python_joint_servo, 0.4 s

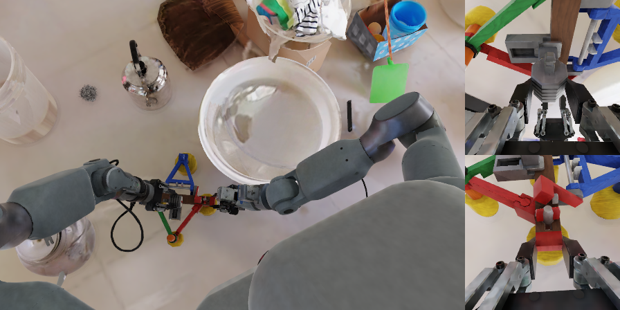R joints -17 54 -84 95 55 -3 22, 316 44 103, 37 60 -71, 86 -51 2, 28. L joints -28 -54 118 -85 146 16 -30, 355 148 170, -22 -42 -88, 86 -51 2, 36. Camera 110 68 1198, 28 -14 -95, -44 -90 0
right.servo_j([-0.296, 0.945, -1.473, 1.656, 0.955, -0.060, 0.381])
right.gripper.move(0.028)
left.servo_j([-0.487, -0.944, 2.060, -1.489, 2.540, 0.281, -0.527])
left.gripper.move(0.036)

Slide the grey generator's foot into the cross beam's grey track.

right.servo_j([-0.297, 0.945, -1.473, 1.656, 0.955, -0.060, 0.380])
right.gripper.move(0.000)
left.servo_j([-0.493, -0.935, 2.071, -1.504, 2.547, 0.281, -0.524])
left.gripper.move(0.000)
